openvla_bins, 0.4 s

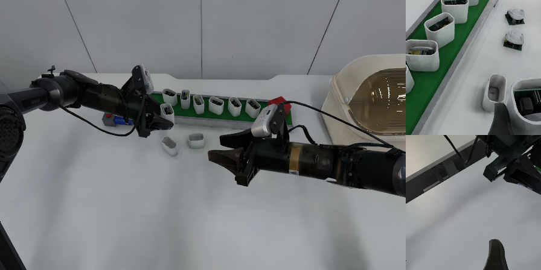R 35 26 520, -89 -10 45, 44 -49 75, 51. L -95 -44 666, 77 22 59, 29 70 -65, 47. Camera 677, 0 -58 -82

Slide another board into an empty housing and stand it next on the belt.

133 125 140 110 145 143 136 114 108 155 131 122 116 4
